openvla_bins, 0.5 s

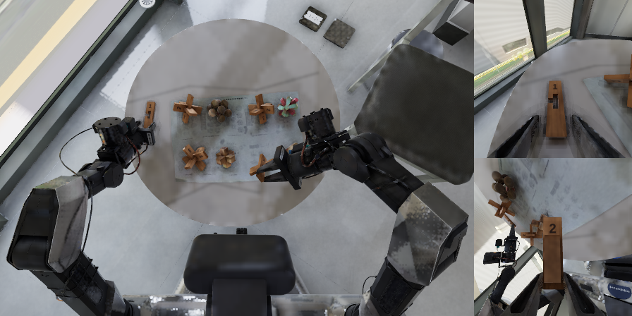R 66 43 581, -76 28 58, 58 70 42, 25. L -293 -108 740, 8 -59 80, 100 8 -4, 45. Camera 1161, -2 -15 -99

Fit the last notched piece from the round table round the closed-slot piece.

128 128 128 128 128 128 0 127 129 132 128 127 127 1
